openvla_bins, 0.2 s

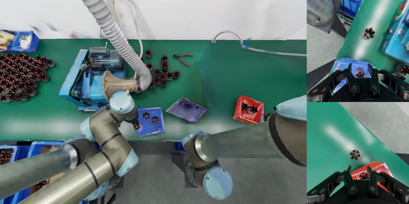R 702 59 714, 0 32 95, -77 60 -20, 58. L -106 102 697, 0 32 95, -44 -85 29, 58. Camera 788, 0 -32 -95

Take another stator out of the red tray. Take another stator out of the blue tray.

126 128 128 128 127 125 168 138 127 129 128 130 134 168
